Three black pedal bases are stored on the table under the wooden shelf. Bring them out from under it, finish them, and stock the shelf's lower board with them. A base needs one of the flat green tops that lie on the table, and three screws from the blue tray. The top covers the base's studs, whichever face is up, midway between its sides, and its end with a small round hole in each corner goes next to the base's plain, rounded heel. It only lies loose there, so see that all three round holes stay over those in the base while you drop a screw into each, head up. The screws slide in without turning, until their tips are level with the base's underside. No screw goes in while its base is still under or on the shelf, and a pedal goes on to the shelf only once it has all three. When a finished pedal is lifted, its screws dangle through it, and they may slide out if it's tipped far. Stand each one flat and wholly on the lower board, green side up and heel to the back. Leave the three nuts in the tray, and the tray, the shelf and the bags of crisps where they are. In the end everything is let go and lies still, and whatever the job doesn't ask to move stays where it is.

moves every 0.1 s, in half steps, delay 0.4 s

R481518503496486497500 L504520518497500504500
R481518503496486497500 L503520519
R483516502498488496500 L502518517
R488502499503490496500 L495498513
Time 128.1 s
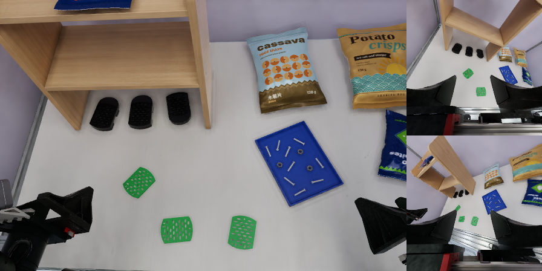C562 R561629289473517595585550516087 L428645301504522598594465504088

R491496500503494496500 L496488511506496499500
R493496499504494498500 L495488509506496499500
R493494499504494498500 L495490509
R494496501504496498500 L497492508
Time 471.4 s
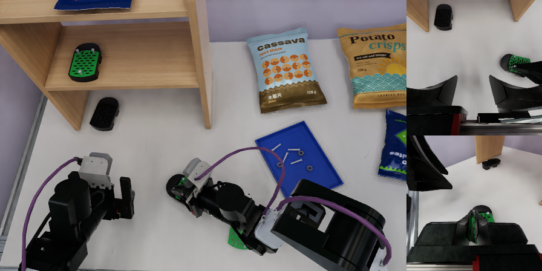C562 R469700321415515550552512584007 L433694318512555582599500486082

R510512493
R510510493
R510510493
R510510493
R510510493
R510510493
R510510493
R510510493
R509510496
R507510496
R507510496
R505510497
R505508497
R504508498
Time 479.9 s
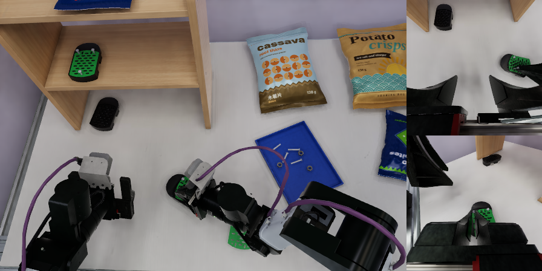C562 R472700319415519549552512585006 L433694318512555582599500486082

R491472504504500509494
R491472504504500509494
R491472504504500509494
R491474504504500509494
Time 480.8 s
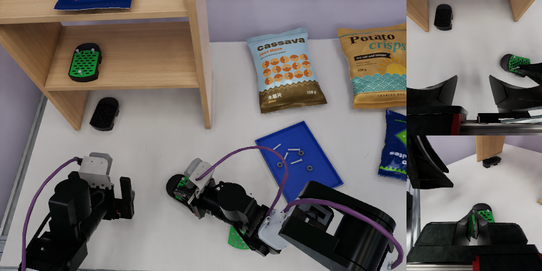C562 R471699320415517550552512585006 L433694318512555582599500486082

R500494500
hold
hold
hold
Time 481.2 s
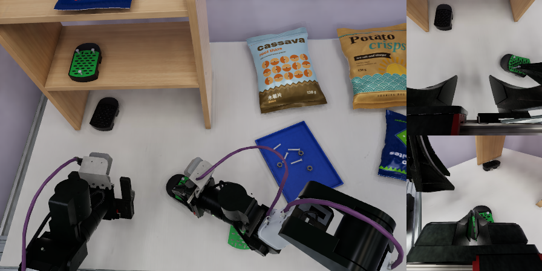C562 R470697320415515550552512585007 L433694318512555582599500486082

R500496500502500499494
R499496503504500498494
R499496503
R499496503
R501500502
R501506502503500496494
R502510499
R502514499500500496494
R502518499
R503522501499500494494
R503524501499500494494
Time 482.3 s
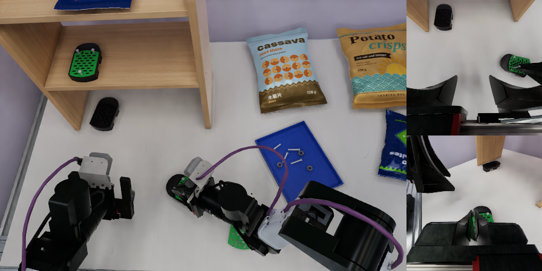C562 R470697320415514550552512585007 L433694318512555582599500486082

R502528499498500492494
R500532500498500492494
R500536500498500492494
R501540502496500491494
R503546501495500489494
R503542501496500491494
R504540498496500491494
R505540497496500491494
R505538497496500491494
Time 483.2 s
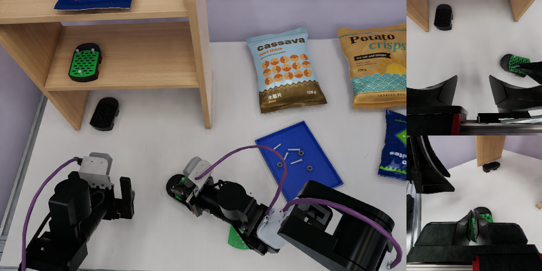C562 R470697321415514550551511585007 L433694318512555582599500486082

R505536497496500491494
R505536497496500491494
R504534498496500493494
R504524498499500494494
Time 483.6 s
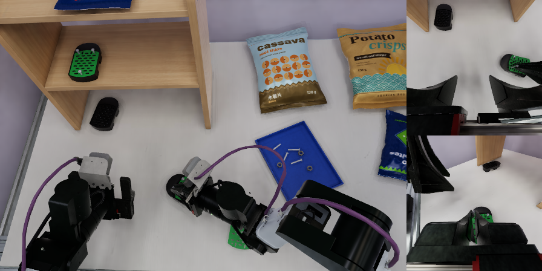C562 R469697321415514550552511585007 L433694318512555582599500486082

R504516498
R505516497497500495494
R505516497497500495494
R505516497
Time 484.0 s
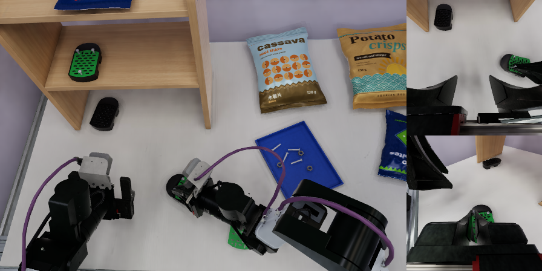C562 R469700321415516550552511585007 L433694318512555582599500486082

R505516497
R504516498
R504514498
R504514498
R504514498
R504514498
R504514498
R504514498
R504514498
R504514498
R504512498
R504512498
R504512498
R504510498
R504510498
R504508498
R504508498
R504510498
R504510498
R504508498
R504508498
R504508498
R504508498
R504508498
R505510496
R506510495
R508510494
R508510494
R508510494
R508510494
R508510494
R507510496
R507510496
R505510497
R505510496
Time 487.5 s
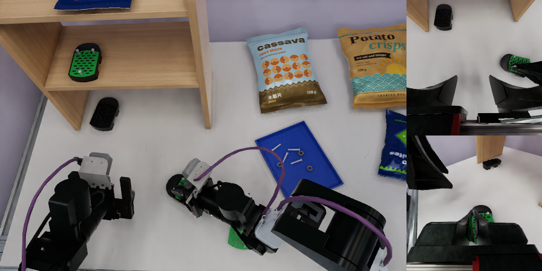C562 R469700321415516550551510585007 L433694318512555582599500486082

R505510497
R504510498
R504510498
R502504499
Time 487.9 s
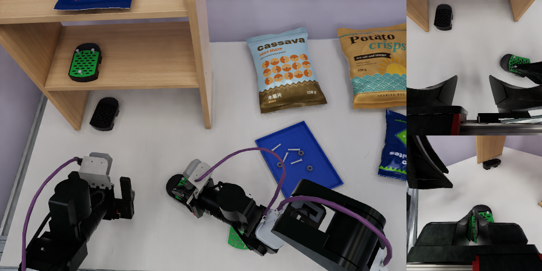C562 R470700321415515550551510585007 L433694318512555582599500486082

hold
R502504499
R502504499
hold
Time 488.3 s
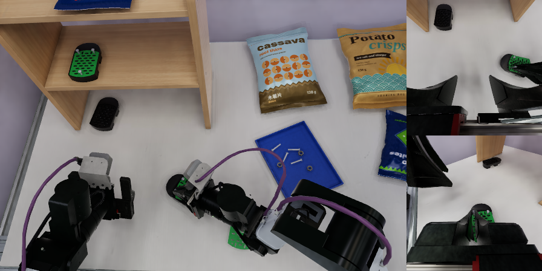C562 R470701320415516550551510585007 L433694318512555582599500486082

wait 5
R498504501
R496504502
R493504504
R492506506
R490506507
R488506508
R485506510
R483508511
R481508511
R480508514
R483508511
R487508509
R488508508
R488508508
R490508507
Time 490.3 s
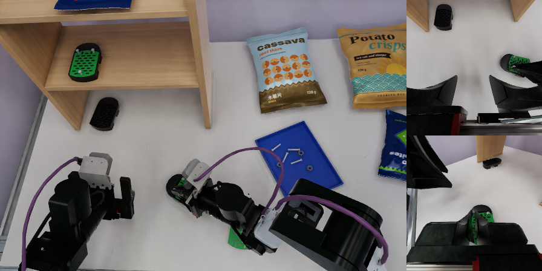C562 R469701321415516550551510585007 L433694318512555582599500486082

R490508507
R490508507
R490508507
R490508507
R490508507
R490506507
R490508507
R490508507
R488508508
R487508509
R485508510
R483510511
R484510512
R484510512
R485510510
R487510509
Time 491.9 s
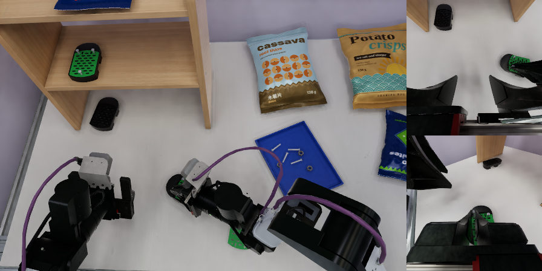C562 R468701321415516550551510585006 L433694318512555582599500486082

R488508508
R490508507
R490508507
R490508507
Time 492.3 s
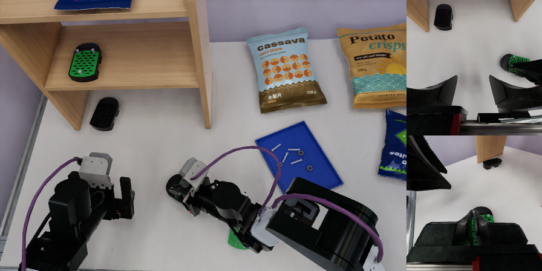C562 R467701322414516549551510585006 L433694318512555582599500486082

R490508507
R490508507
R490506507
R492508506
R492508506
R492508506
R492508506
R487492509502502504494
R484480512506502508494
R482470513507502510494
R480462514509502513494
R478450515510500515494
R478438515511500517494
R477426516512500521494
R477414516515500522494
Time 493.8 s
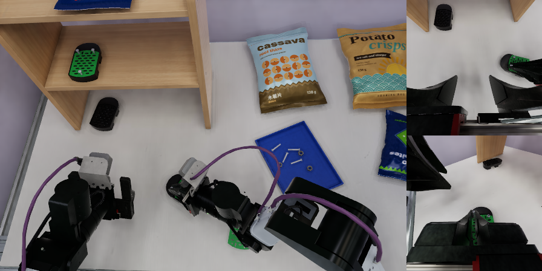C562 R467701322414516549551510585006 L433694318512555582599500486082

R478410515515500522494
R478406513512500521494
R481410511511500519494
R483412511511502517494
R498408501511500519494
R508404494512500521494
R514402488515500522494
R503412496515500522494
R488418503515500522494
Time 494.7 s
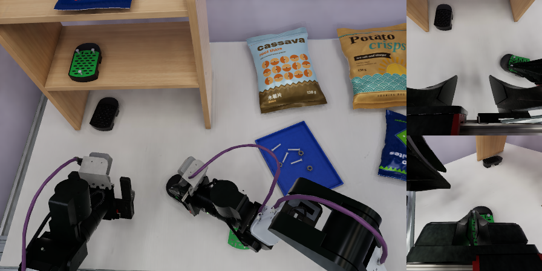C562 R468702322415519549552510585006 L433694318512555582599500486082

R479420508516500523494
R480424510513500522494
R480430510513500522494
R483436511512500521494
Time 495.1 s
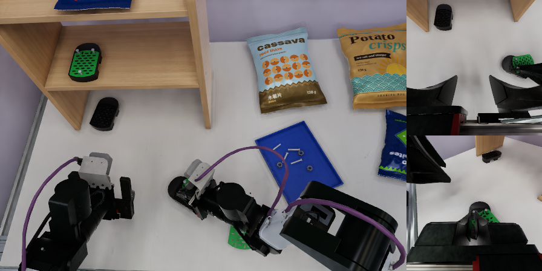C562 R472702319416523549552510585006 L433694318512555582599500486082

R482438509512500521494
R481442507511500519494
R481448507511500519494
R481448507511500519494
R482448509511500519494
R482446509511500519494
R482448509511500519494
R482446509511500519494
R482446509511500519494
R482448509511500519494
R483448511511500517494
R485448510511500517494
R486450512511500517494
R485450510511500517494
R485450510511500517494
R485452510510500515494
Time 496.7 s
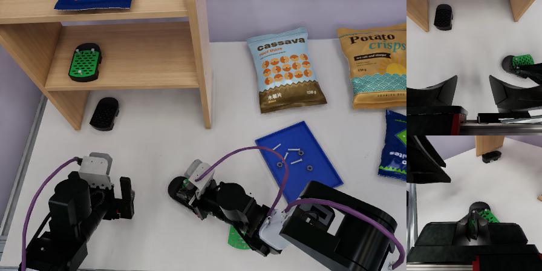C562 R472702319416522549552510585006 L433694318512555582599500486082

R487456509509500513494
R488464508508500512494
R491472504506500508494
R495480503
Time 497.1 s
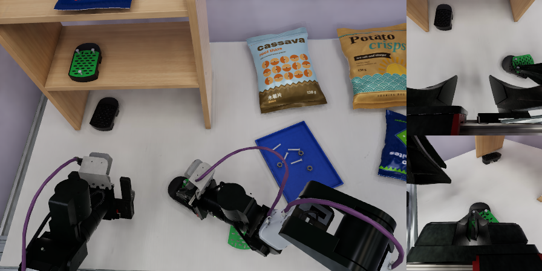C562 R472701320416521550552510585006 L433694318512555582599500486082

R498490501
R501494502
R500496500
R500496500
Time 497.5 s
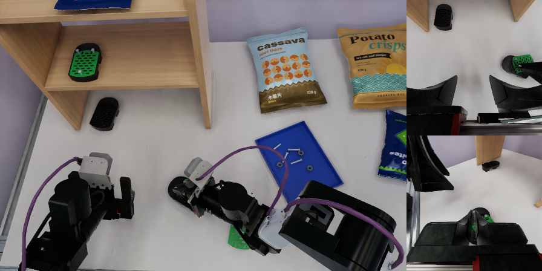C562 R471697321415515550552510585006 L433694318512555582599500486082

R500496500
hold
hold
hold
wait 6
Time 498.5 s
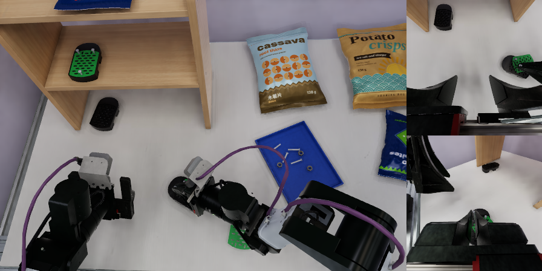C562 R470696321415514550552510585006 L433694318512555582599500486082

hold
hold
hold
hold
R500488500501500502494
